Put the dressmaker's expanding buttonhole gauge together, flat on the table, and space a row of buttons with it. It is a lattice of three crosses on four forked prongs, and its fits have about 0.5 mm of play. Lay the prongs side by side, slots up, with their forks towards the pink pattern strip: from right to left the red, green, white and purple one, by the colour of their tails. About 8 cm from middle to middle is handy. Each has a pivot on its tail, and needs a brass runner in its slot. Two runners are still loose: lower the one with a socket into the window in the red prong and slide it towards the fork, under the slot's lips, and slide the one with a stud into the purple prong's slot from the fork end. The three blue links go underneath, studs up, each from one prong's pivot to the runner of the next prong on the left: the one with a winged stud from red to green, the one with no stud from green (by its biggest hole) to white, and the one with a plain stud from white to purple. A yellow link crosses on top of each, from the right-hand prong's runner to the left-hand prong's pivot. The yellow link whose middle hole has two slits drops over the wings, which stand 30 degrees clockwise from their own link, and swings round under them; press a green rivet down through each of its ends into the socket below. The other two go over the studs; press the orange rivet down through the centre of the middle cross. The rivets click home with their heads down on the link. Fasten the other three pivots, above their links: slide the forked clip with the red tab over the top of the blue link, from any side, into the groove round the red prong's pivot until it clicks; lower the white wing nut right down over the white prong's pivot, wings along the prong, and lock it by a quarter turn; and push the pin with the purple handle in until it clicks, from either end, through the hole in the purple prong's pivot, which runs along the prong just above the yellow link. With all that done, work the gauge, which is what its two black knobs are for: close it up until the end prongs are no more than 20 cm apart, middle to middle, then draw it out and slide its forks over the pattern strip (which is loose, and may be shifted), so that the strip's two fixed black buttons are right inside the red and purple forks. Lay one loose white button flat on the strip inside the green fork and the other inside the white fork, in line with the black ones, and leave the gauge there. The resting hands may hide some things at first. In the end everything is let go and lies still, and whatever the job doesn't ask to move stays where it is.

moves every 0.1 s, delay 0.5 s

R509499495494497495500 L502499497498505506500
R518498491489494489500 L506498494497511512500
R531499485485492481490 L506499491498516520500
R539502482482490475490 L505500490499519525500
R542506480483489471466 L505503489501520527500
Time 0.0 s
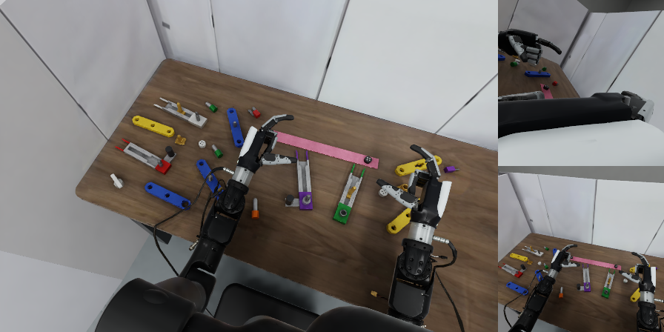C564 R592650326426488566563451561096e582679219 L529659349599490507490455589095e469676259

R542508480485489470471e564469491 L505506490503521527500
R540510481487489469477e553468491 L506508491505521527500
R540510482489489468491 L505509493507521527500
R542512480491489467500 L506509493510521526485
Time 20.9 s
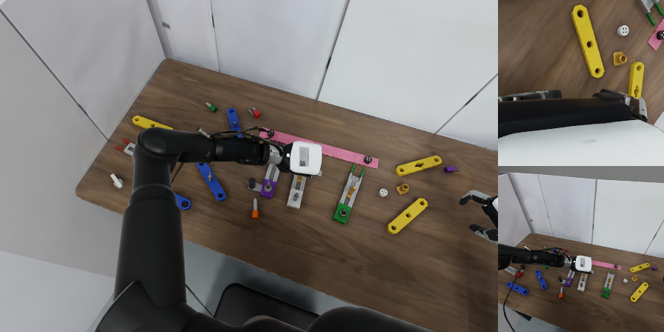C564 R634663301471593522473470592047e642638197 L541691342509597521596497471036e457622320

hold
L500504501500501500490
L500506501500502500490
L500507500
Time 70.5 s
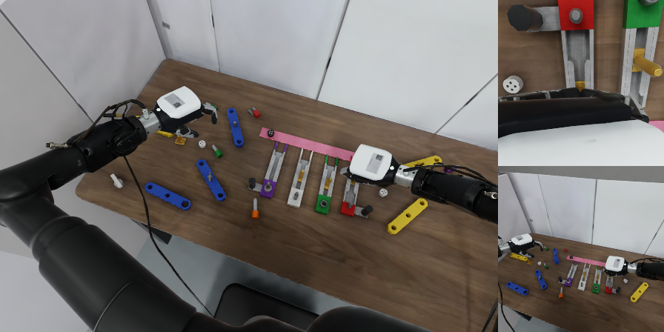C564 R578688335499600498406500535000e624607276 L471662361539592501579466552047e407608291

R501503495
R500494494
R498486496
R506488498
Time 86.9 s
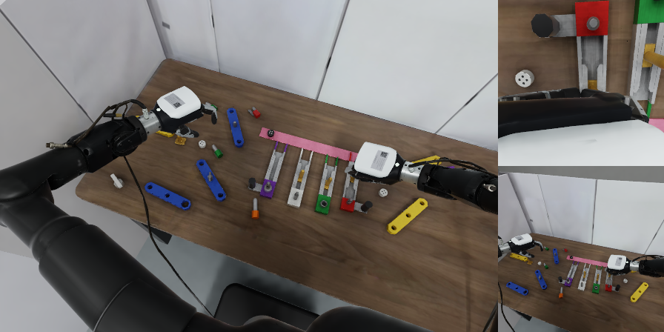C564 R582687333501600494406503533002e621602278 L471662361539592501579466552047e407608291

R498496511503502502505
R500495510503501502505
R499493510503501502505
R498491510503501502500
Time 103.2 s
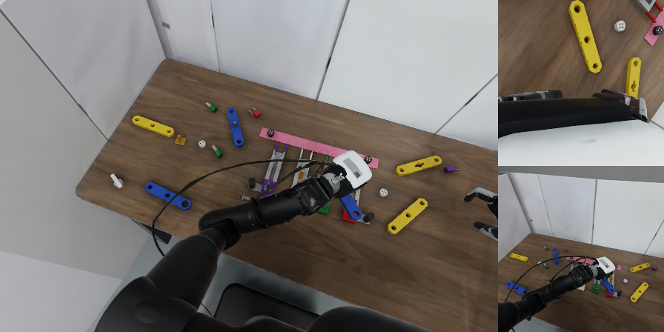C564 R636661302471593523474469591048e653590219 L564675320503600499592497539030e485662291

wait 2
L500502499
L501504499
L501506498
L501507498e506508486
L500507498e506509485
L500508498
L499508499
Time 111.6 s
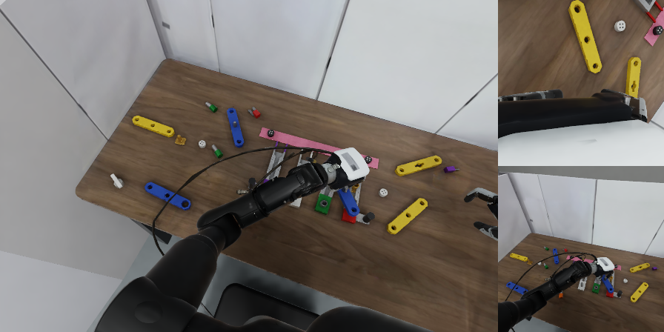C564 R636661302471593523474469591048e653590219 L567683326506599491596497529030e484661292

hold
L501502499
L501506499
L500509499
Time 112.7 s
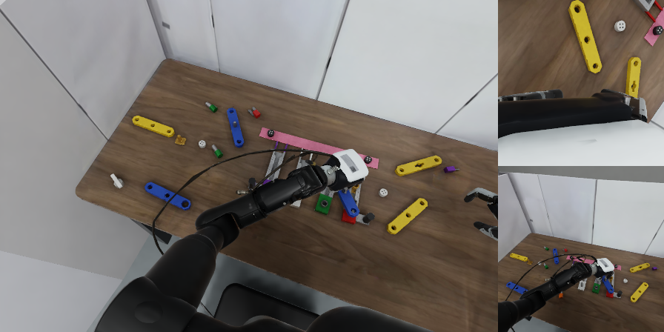C564 R636661302471593523474469591048e653590219 L567686326507599491595496530030e483662292

L499503500
L499502500
hold
hold
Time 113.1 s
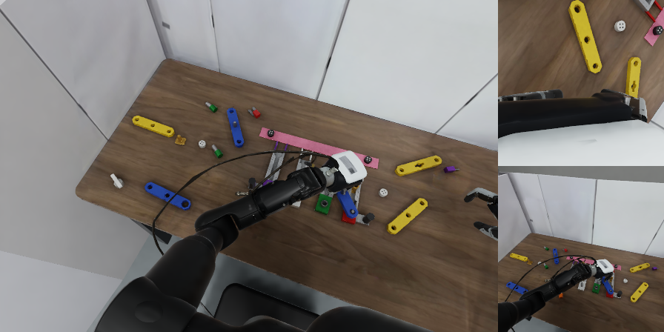C564 R636661302471593523474469591048e653590219 L567688326507599491595496530030e483662291

hold
hold
L500500501500500500528
L500500501500500500528
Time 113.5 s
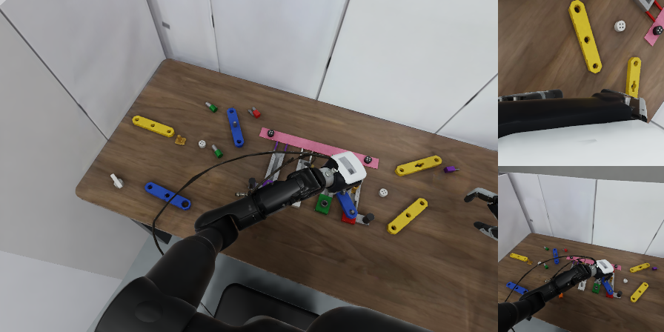C564 R636661302471593523474469591048e653590219 L567688326507599491595496530030e482662291

L500500500500500500515
L500499500501500500505
hold
hold
hold
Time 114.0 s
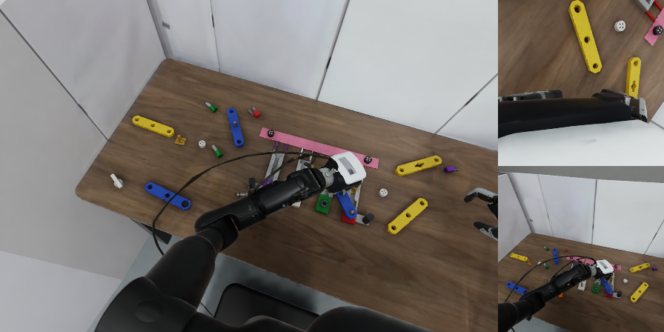C564 R636661302471593523474469591048e653590219 L567689326506599491595497530037e482662291

hold
hold
hold
hold
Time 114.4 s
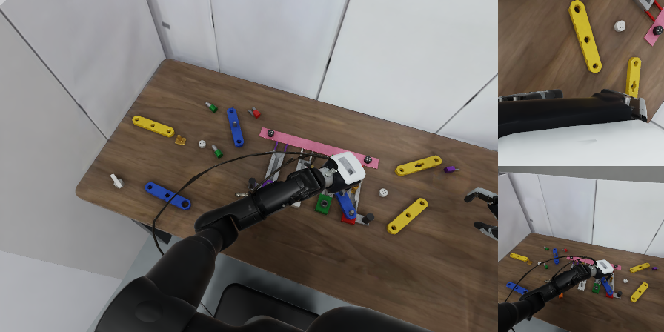C564 R636661302471593523474469591048e653590219 L567689326506599491595497530043e482662291

L501499500
L501497501
L500498501499500500472
L500498501499500500472
L500499501500500500486
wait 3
L499500499500497500506
L497501499500495500500
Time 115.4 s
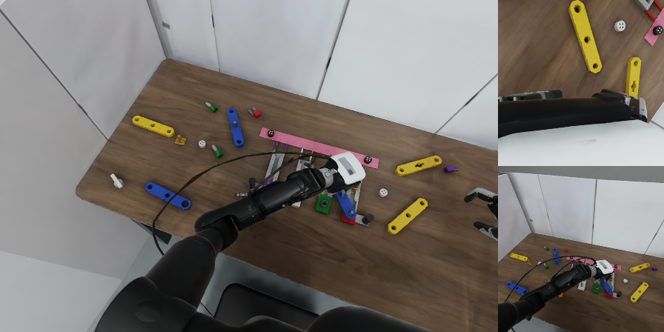C564 R636661302471593523474469591048e653590219 L567689326506599491595497530030e482662291

L497500498500494499500
L497500497500494499500
L497500497500494500500
L497500498500494500500
L499500498499497499500
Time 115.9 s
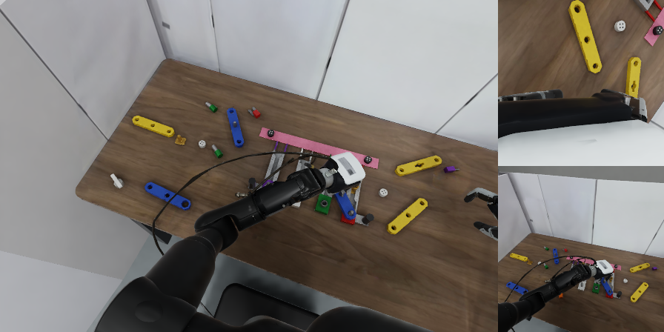C564 R636661302471593523474469591048e653590219 L566689326505599491595498530030e482662291

hold
Le503503495
Le503502495
hold
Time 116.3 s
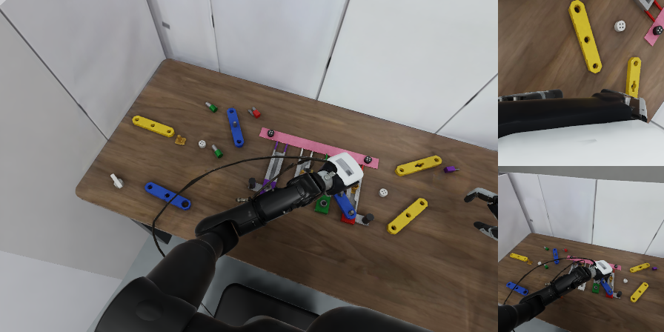C564 R636661302471593523474469591048e653590219 L565689325506600492592497538030e483664288

hold
hold
L501499501501499500500
L502499503
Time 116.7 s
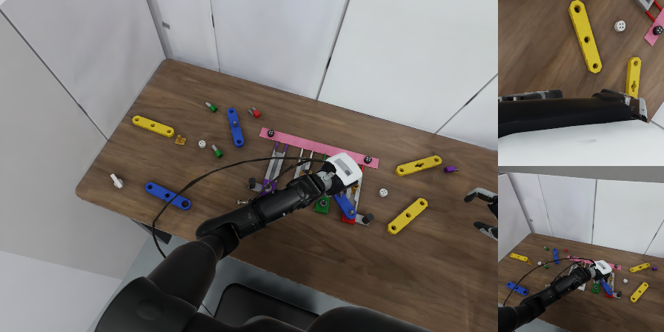C564 R636661302471593523474469591048e653590219 L565689325507599491591497540030e483665287

L503499503500498500500
L503500503
L502500501
Le505502495
L501501501500499500528e505502495
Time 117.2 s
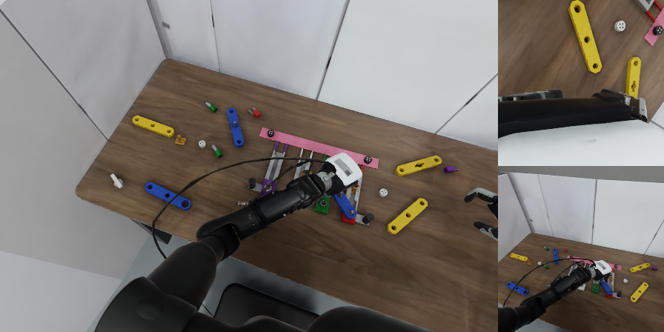C564 R636661302471593523474469591048e653590219 L565689325507599492591497541030e483665286

L501500501500499500528
L501501500500500500515
L500501500500500501505
hold
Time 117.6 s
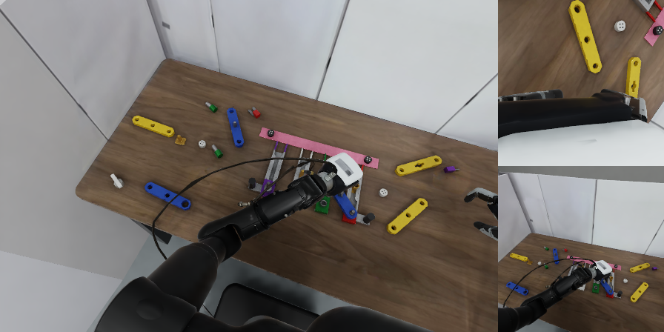C564 R636661302471593523474469591048e653590219 L565689325507599491591497542030e484665285

hold
hold
hold
hold
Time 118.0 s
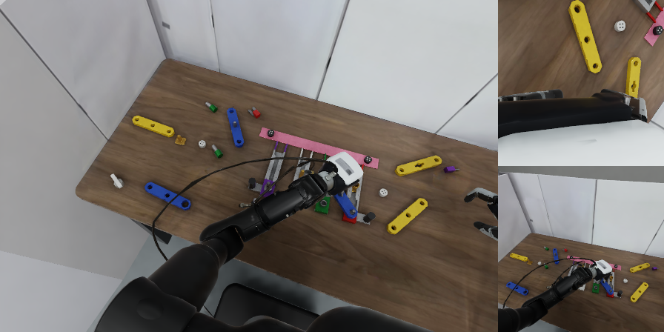C564 R636661302471593523474469591048e653590219 L566689326507599492590497542043e485666285

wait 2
L499496500
L499491501
L496476501
L493463501501499499500
L471461501502495499500
L448467501502491499500
L431482501502491499496
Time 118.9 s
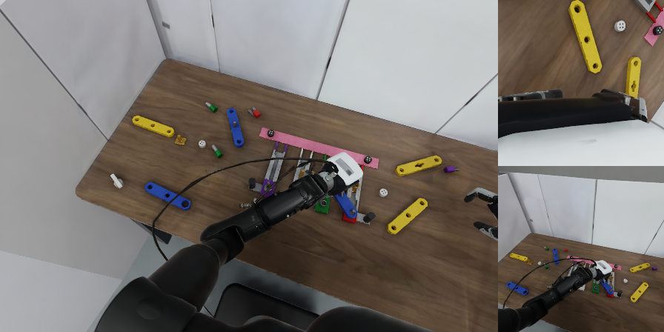C564 R636661302471593523474469591048e653590219 L565689326506599491590498543044e486666284

L424495499502492498500
L421502498501491499500e430505482
L420504497501489501500
L420504496501488502500
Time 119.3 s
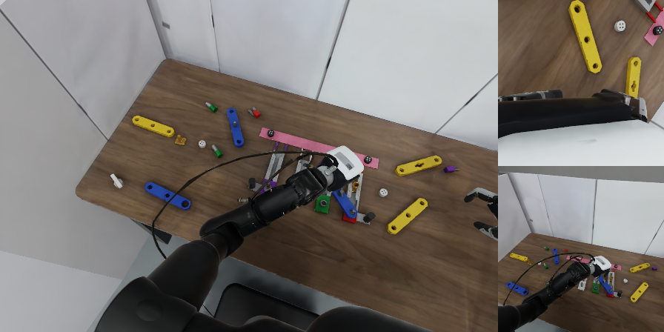C564 R636661302471593523474469591048e653590219 L562678324506599491590499544044e485664287

L421504495500488503500
L421504495499487504500
L421503495498487506500e448489468
L422502495499487506500
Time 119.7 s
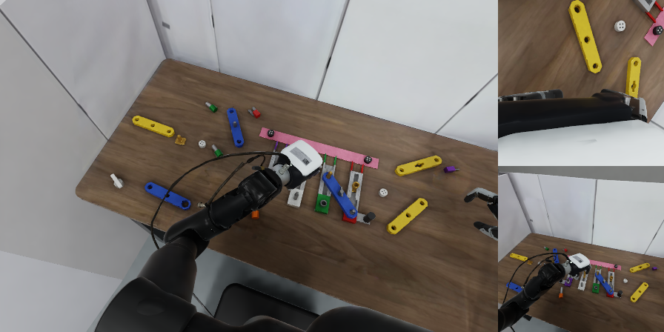C564 R636661302471593523474469591048e653590219 L533673326510599495583494555044e462666284

L423501496499486505500e454486460
L422502495499487504500e456483454
L422503495499488503500
L420503494499488504500
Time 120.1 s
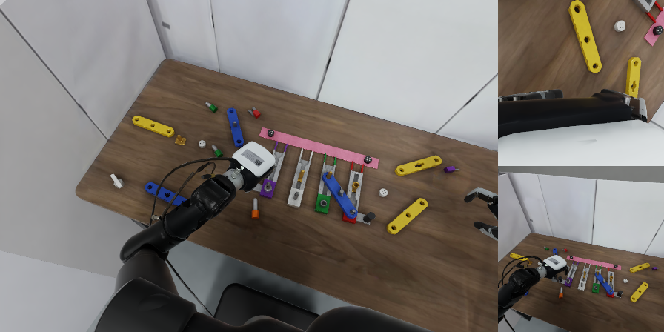C564 R636661302471593523474469591048e653590219 L505674326507600496574497567044e440664276

L418504494499487504500
L420508493499488504500
L421513492498488504500e482479455
L441522491497491504500e495493466
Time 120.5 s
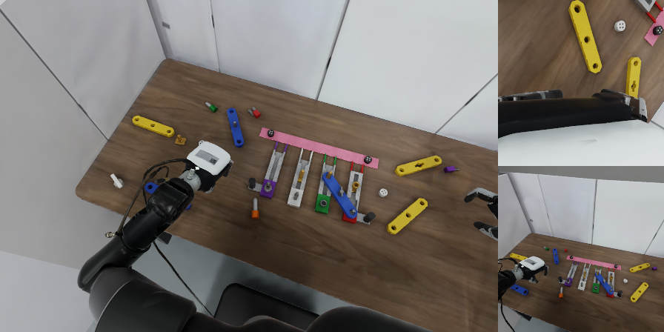C564 R636661302471593523474469591048e653590219 L478673326505600496562500579044e423658263

L463528493498494502500
L487522495
L496514497
L500507499
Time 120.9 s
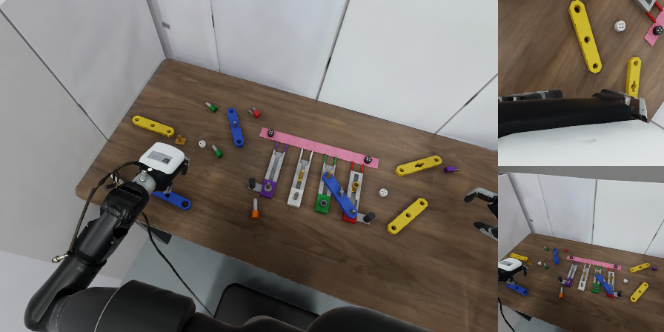C564 R636661302471593523474469591048e653590219 L454674326504600497551500586044e410649249

L501505500
L501503500
hold
hold
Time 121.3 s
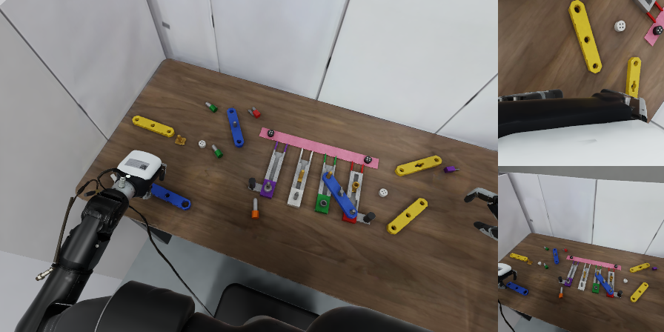C564 R636661302471593523474469591048e653590219 L437682325501600495543504590044e409648240

hold
L501507500
L501513500
L502515499
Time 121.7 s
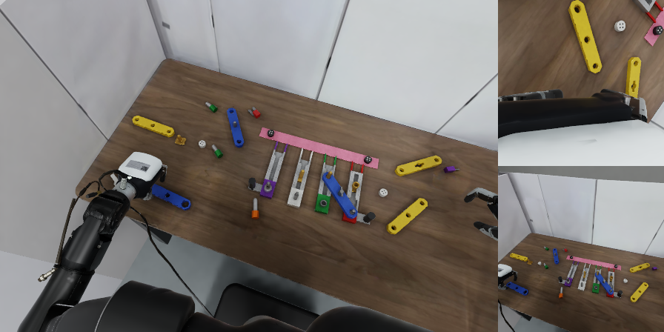C564 R636661302471593523474469591048e653590219 L437684325501600495543504590044e409648239

L502509499
L501507500
L500507501
L501506500
L501506500
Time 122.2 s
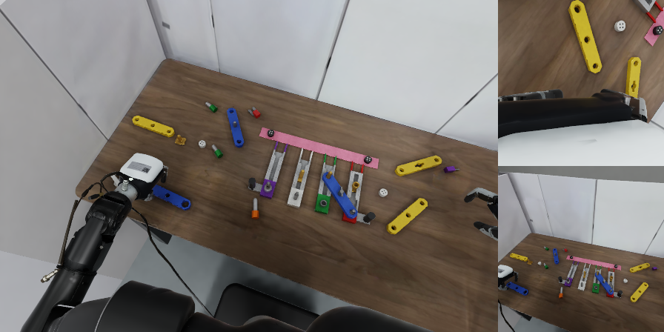C564 R636661302471593523474469591048e653590219 L437686325501600496543503590044e410649239

L501506500
L501507500
L501505500
L501504500
